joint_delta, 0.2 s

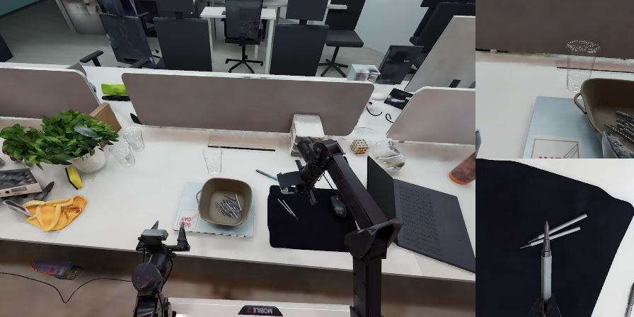R joints 19 124 132 -91 -6 -81, 401 -139 172, 6 15 -99, 98 19 8, 5. L joints 6 2 1 2 7 -5, 251 309 165, 100 0 -4, 0 -100 7, 86. Camera -43 72 859, 66 2 -75, 4 -100 1

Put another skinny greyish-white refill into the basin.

R588521582493498655495
